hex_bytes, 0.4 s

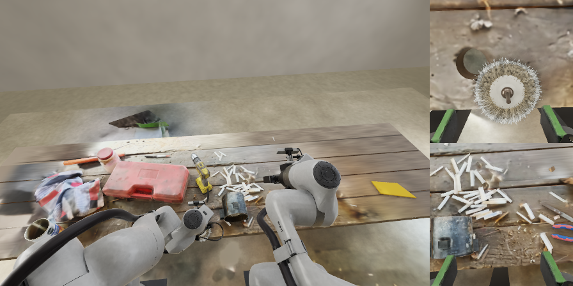R 263 694 408, -4 88 48, 100 1 6, 85. L -97 1009 304, -3 98 20, 99 1 10, 86. Camera 1083, -1 74 67, 100 1 0

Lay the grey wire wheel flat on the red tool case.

8008008008008008000197DA82788A800800800000
